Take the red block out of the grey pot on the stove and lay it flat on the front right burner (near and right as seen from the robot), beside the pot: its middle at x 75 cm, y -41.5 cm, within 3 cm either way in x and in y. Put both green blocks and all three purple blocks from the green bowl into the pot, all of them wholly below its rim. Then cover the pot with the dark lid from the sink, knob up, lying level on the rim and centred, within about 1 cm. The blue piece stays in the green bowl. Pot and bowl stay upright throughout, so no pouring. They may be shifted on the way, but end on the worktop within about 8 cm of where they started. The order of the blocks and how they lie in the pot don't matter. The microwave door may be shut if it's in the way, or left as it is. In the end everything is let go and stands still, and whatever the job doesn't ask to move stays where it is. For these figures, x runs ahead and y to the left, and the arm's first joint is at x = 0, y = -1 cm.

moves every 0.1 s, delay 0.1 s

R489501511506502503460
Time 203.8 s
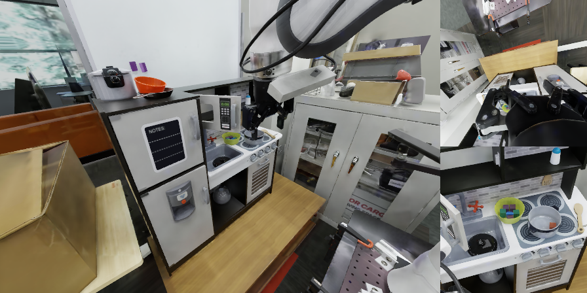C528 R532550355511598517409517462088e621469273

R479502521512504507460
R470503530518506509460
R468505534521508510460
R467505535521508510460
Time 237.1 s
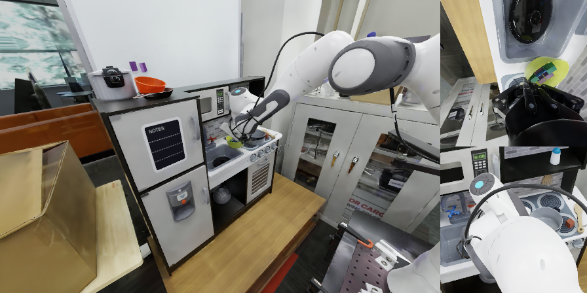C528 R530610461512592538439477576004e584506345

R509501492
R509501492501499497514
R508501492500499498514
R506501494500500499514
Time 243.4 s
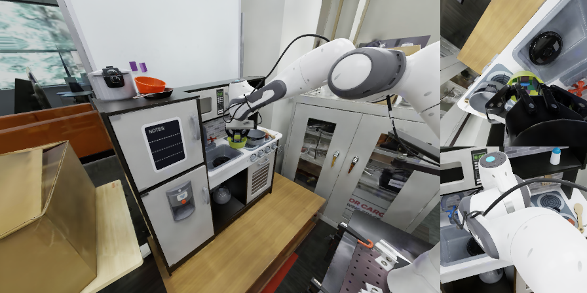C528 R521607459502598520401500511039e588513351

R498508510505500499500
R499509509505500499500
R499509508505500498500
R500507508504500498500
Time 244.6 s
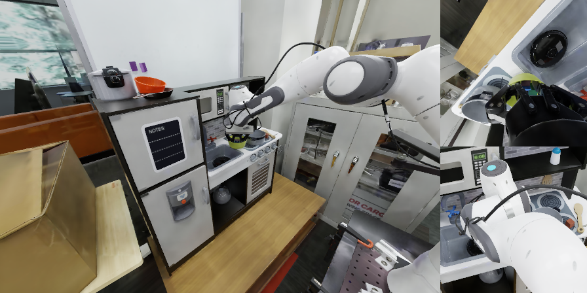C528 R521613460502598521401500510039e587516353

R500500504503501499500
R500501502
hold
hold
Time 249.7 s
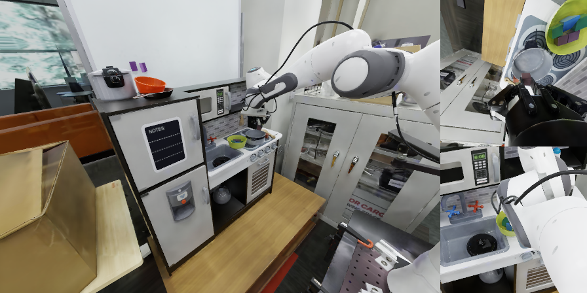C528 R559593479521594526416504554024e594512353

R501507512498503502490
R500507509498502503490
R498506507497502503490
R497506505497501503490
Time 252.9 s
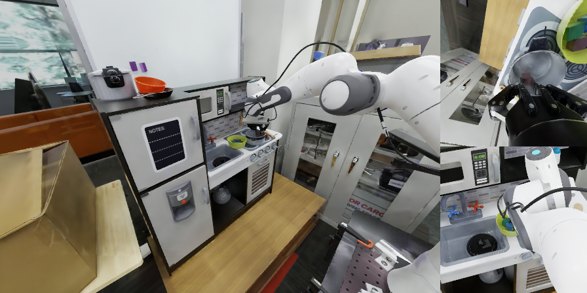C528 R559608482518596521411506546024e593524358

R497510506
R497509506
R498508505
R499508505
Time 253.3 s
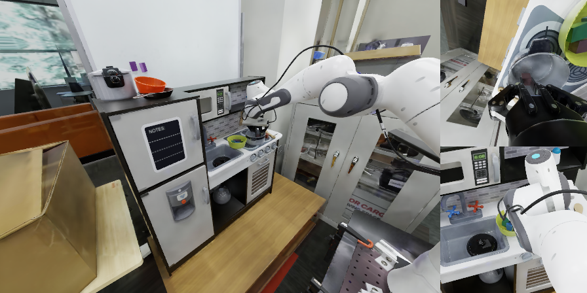C528 R558611482518596521411506546024e593525358

R499506505
R499504505
R499502505
R499501505
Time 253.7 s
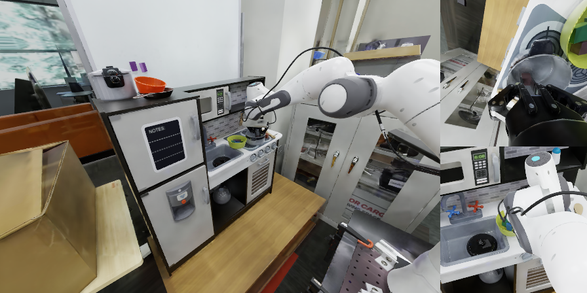C528 R558612482518596521411506545024e593526359

R499501505
R499501505502500502514
R500501504501500501508
R500501502501500501508
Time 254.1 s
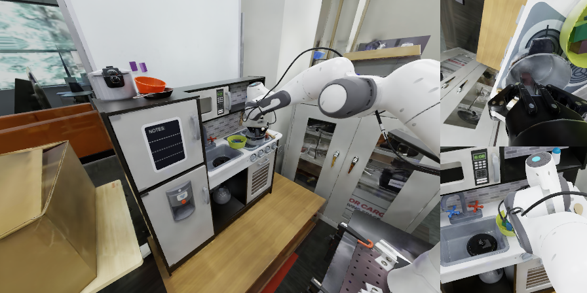C528 R558613483517596522411505545027e593526359

hold
hold
hold
hold
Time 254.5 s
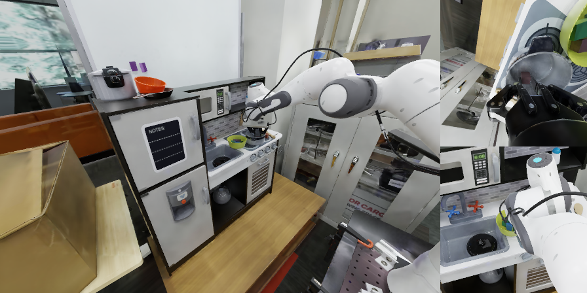C528 R558613483516596523411504545031e593526359

hold
hold
R502499500
hold
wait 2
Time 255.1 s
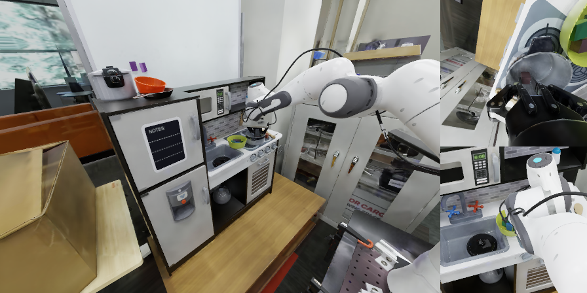C528 R558613483516596523411504545031e593526359

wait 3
R500484498
R501468496
R493451492504496500500
R486440485507491500500
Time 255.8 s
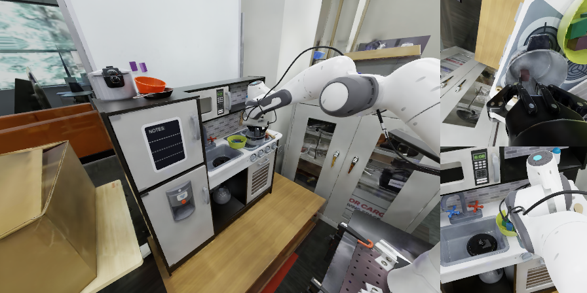C528 R557607484515595525411502545031e594522357

R473455479508489500500
R465473474508489499500
R460491473507490499500
R472501479505493499500
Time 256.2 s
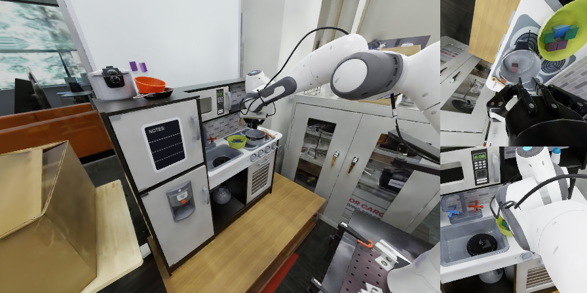C528 R548595481511593535407498536031e594512353

R473504482505494499500
R472502486506494499500
R469500488507494499500
R475498490506496499500
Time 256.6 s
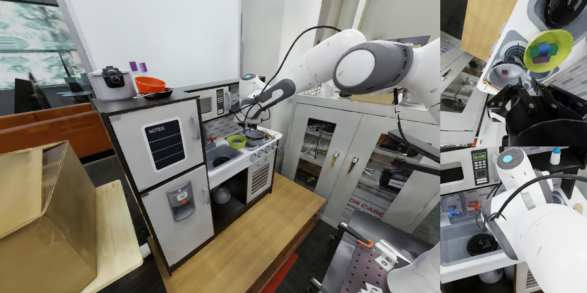C528 R537597476508591541404496528031e591509350

R479501493506496499531
R484504498506497499531
R487506501505497499529
R489507503504497499520
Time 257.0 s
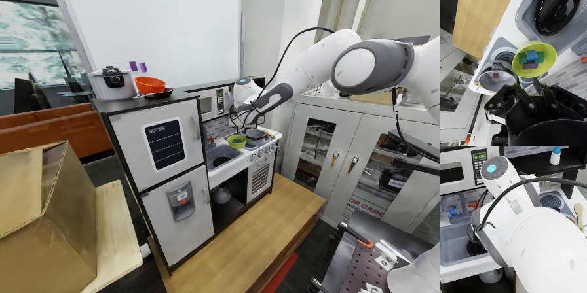C528 R529598473505589546403494522047e588508348

R490506504504498499511
R492506506504498499500
R492507506504499499500
R492507506504499499500
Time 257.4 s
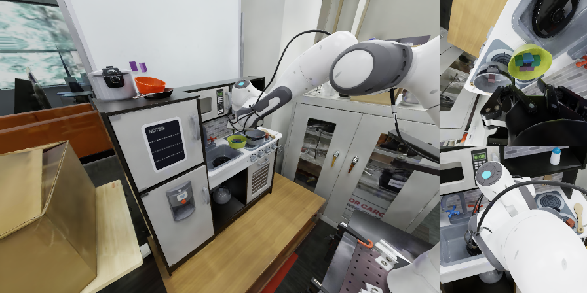C528 R526600472504588548402494519063e587508348

R492507507504499499500
R492506507503499500500
R495504507
R497503507
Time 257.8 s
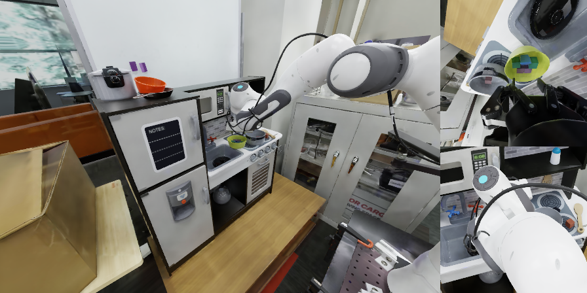C528 R523601472503587550402494517063e586509348

R499501508
R499501508
R499501508
R499501507
R499501507
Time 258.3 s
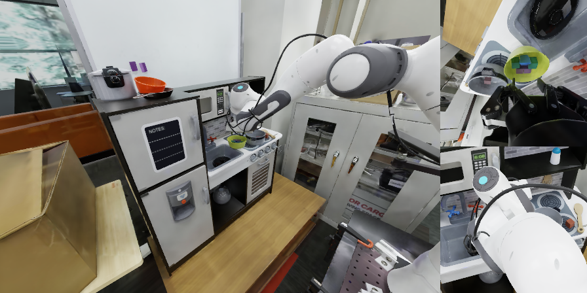C528 R523601472503586550402493517063e586510348

R498501506
R497500505
R498500503
hold
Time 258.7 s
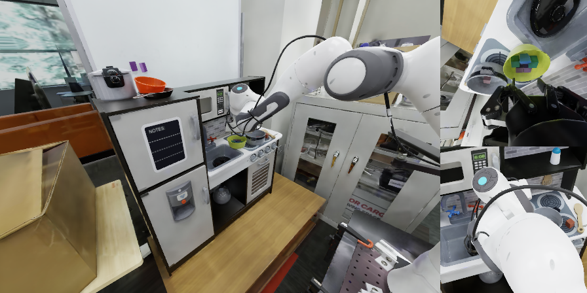C528 R523602474503586551402494517063e585511348

hold
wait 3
R501506501499500499500
R501512504498499498500
R501518506498499497500
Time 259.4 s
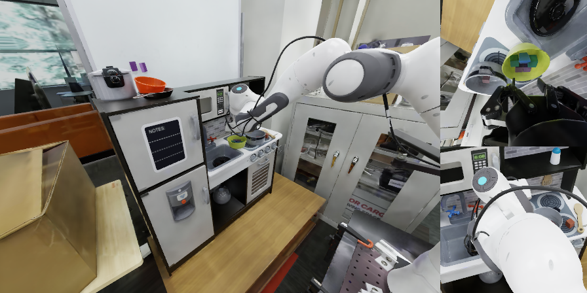C528 R523602475503586552402494517063e584512349

R501520507498499497500
R500515506498499497500
R500513504499498498500
R500511503
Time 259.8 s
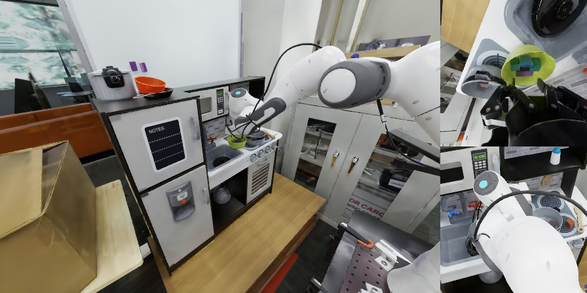C528 R523607476504586551402495518063e583516350

R501509501
R500509501
R500508501
R499506501
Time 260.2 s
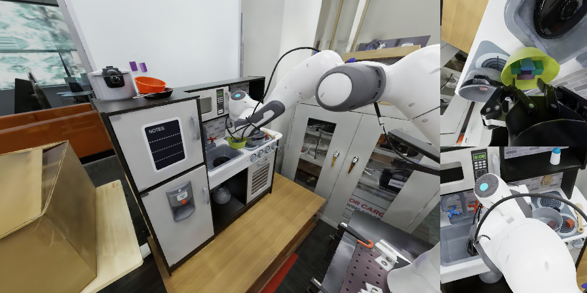C528 R523611476505587550402495518063e583518351

R500507501
R500507501
R500506501
R499504501
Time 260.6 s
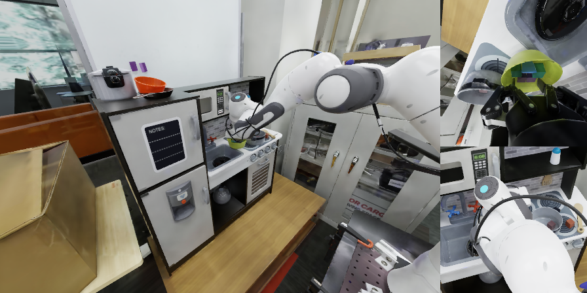C528 R523613476505587550402496518063e583518351

R499502501
hold
hold
hold
hold
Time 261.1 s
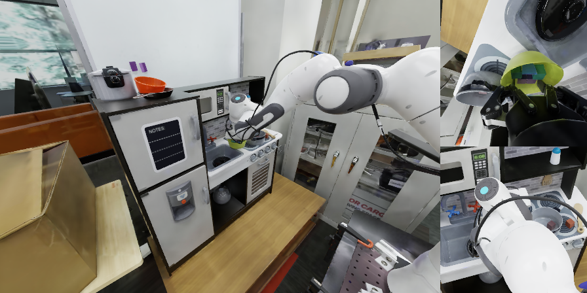C528 R523613476505587550402496517063e583519351

hold
hold
hold
hold
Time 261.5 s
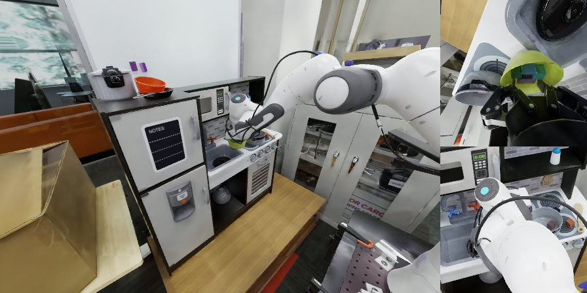C528 R523613476505586550401496516063e583519352

R500500500500500500460
R500500500500500500460
R500500500500500500460
R500500500500500500460
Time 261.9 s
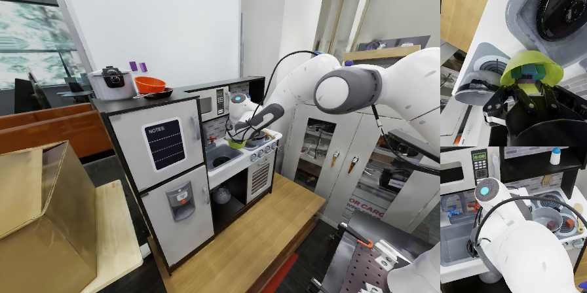C528 R523613476505586550401496516050e583519352

R500500500500500500460
R500500500500500500460
R500500500500500500460
hold
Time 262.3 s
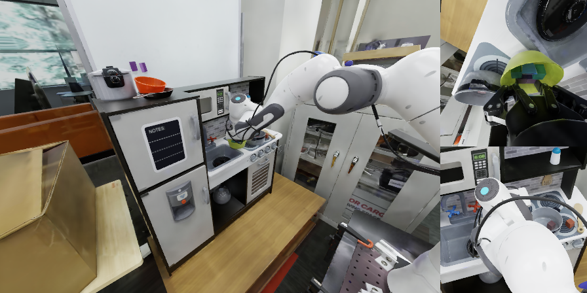C528 R523613476505586550401496516048e583519352

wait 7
R501498500
R502495500
R502491500
R502488499
R502480498
R503474496
R508459485496494500490
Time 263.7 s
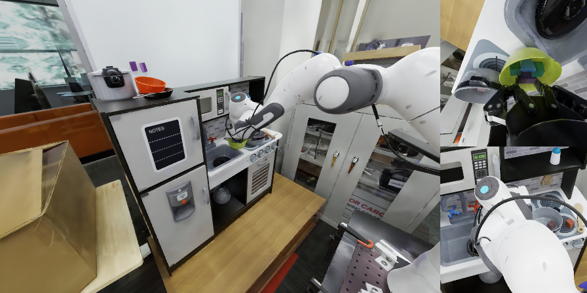C528 R522610477504586552401495515048e584517351

R513447472492489499490
R527447467489484500490
R540450464486481500490
R550469472487481500490
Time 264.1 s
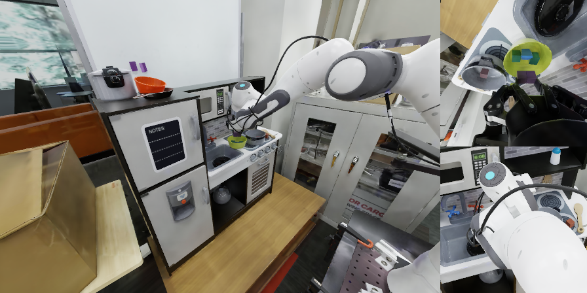C528 R524598476498587549400496504048e588511350

R553486480488483500490
R548500485489485500490
R532505485491489500490
R524505487492491500490
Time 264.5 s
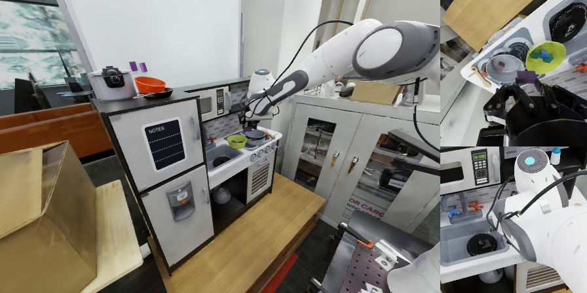C528 R540592475491591541401496488048e601503349

R517502487493492500490
R515500488493493501490
R514500490494494501490
R513500491494495501490
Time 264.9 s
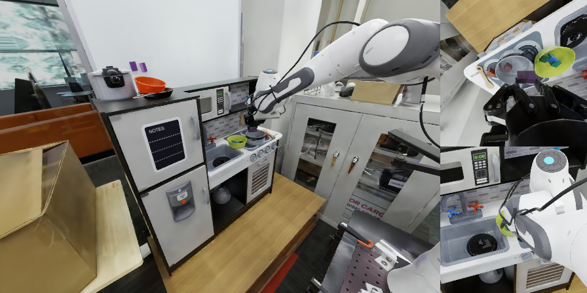C528 R546594476489592537402496481048e605502350

R510501491494496501490
R507501491494496502490
R506501492495496502490
R505500493495497502490
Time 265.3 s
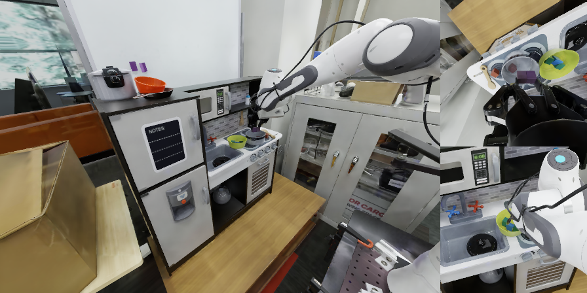C528 R551594476488593534403496477048e608502350

R505500493495497502490
R502500493496498502490
R499499493496498502490
R497500492496499502490
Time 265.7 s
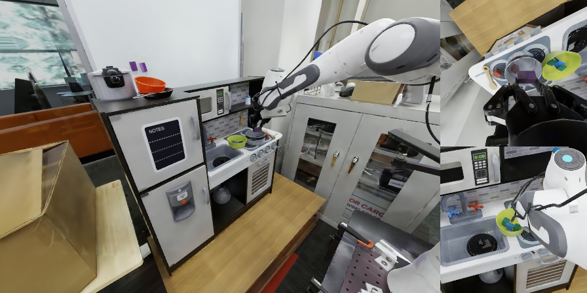C528 R554594476487594533403495475048e609502351

R495499492496499502490
R495499492497499502490
R496499493497499502490
R498499494
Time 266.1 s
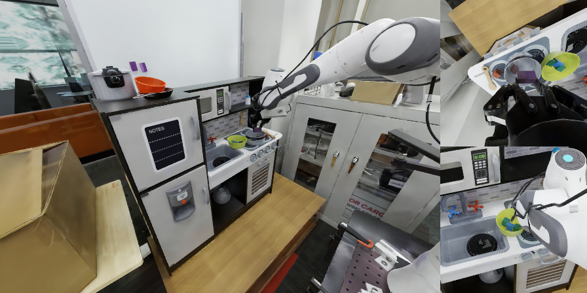C528 R552594475486594531404494474048e610502351

R500499496
R500499498
R500498498
R500498499
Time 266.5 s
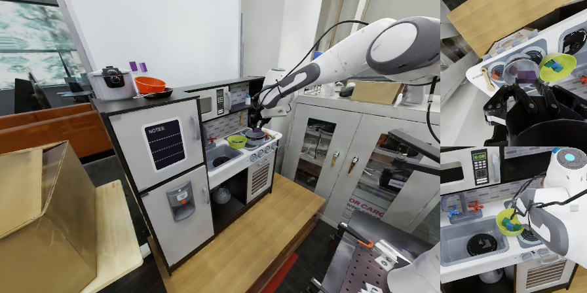C528 R552594474485594530404493474048e610502351

hold
hold
hold
hold
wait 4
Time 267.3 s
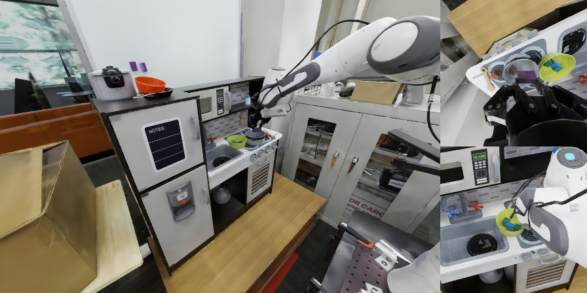C528 R552594474485594530404493474048e610502350

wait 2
R504501501505498494490
R508501503511496489490
R510501504516494484490
R509501503519493483490
R507511501517495486490
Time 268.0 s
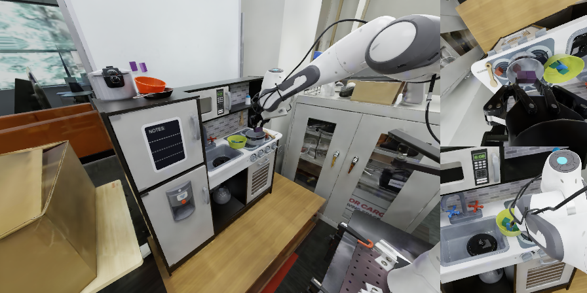C528 R555594476495592539405508468048e607501349

R506518499513496489490
R504518499509498494490
R501518499506499497490
R498516500505500499490
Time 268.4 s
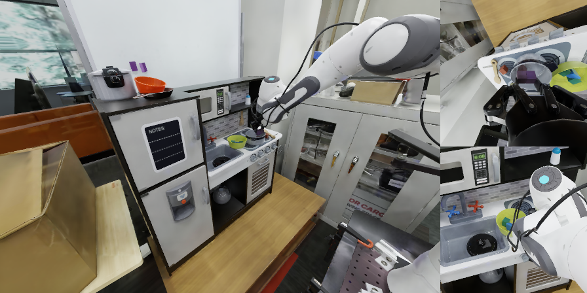C528 R557599476502588547408520467048e604500348

R496516501504500500490
R494517501503500500490
R493517502503499501490
R493517502
